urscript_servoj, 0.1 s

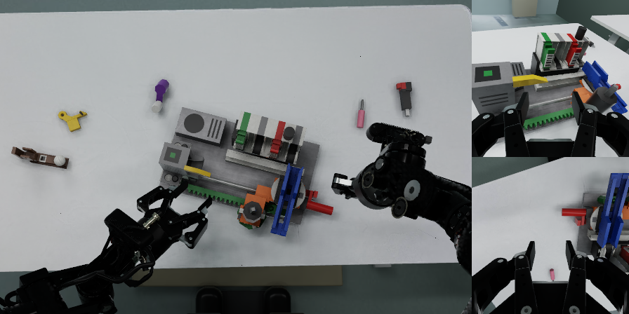R joints 126 -17 -65 94 18 27 -26, 333 -210 174, 2 0 -100, 26 96 0, 46. L joints -29 46 -9 -110 110 14 17, 346 102 136, 67 -62 -41, -59 -78 22, 59. Camera 186 27 1243, 21 0 -98, -1 -100 0
servoj([2.1908, -0.3000, -1.1300, 1.6486, 0.3194, 0.4775, -0.4534]) # right
rq_move(123) # right
servoj([-0.5140, 0.8048, -0.1622, -1.9223, 1.9118, 0.2512, 0.2914]) # left
rq_move(86) # left

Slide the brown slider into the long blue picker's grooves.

servoj([2.2747, -0.4530, -1.2193, 1.7175, 0.1942, 0.5413, -0.4181]) # right
rq_move(124) # right
servoj([-0.5241, 0.8874, -0.2332, -2.0183, 1.7195, 0.2107, 0.4131]) # left
rq_move(83) # left
